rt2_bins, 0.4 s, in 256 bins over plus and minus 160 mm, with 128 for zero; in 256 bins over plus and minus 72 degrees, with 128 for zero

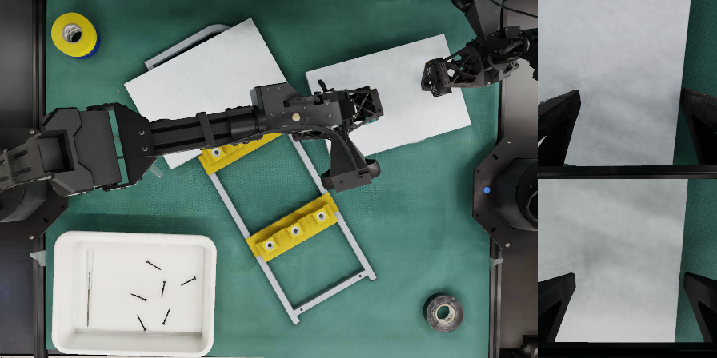R 202 -310 42, -7 24 -97, 27 -93 -25, 70. L 134 -117 44, 7 -22 -97, -29 93 -24, 70. Camera 33 20 884, -2 -2 -100, 2 -100 2

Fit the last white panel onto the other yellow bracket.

0 128 128 151 127 128 127 2 128 131 155 128 128 128 0
